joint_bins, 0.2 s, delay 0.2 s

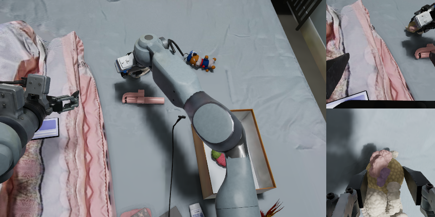R joints -147 -90 87 31 35 -1 -49, 790 20 40, 43 24 -87, 80 34 50, 48. L joints 112 21 -100 -125 -140 32 -55, 537 203 286, 79 -13 -59, -18 -98 -2, 101. Camera 159 -13 872, 46 -10 -88, -8 -99 8

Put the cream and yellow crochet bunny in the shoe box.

147 154 129 172 130 114 133 61 128 128 128 128 128 128 128 255
